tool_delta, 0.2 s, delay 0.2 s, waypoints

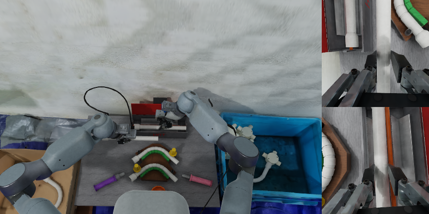R 27 1313 621, -41 91 0, 1 0 100, 22. L -123 1262 535, 30 93 22, -2 24 -97, 22. Camera 1555, 2 87 49, 100 -2 0

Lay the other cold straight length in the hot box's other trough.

R493500515500500500508 L501500501500500500478
